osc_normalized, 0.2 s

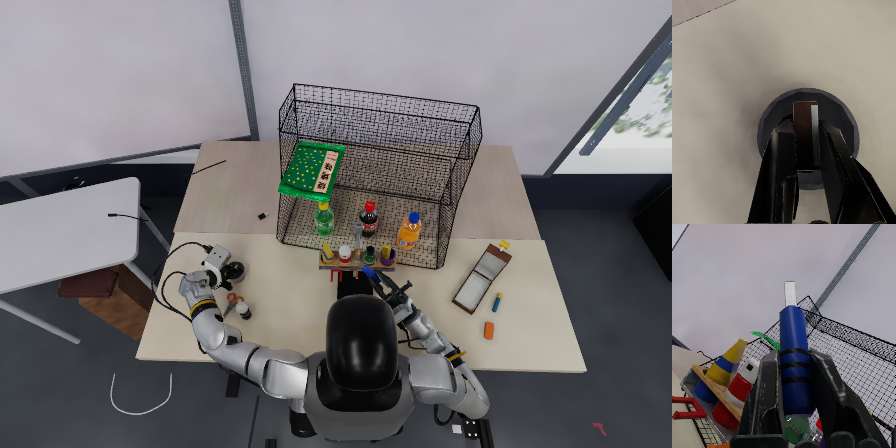R 242 -49 208, 60 66 44, 38 -73 57, 16. L 343 350 44, 62 -34 -70, -49 -87 -1, 13. Camera -150 38 1027, 55 1 -83, 0 -100 -1

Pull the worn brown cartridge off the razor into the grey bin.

[0.000, 0.000, 0.000, 0.000, 0.000, 0.000, 1.00, 0.001, -0.003, 0.002, -0.002, 0.002, 0.003, 1.00]
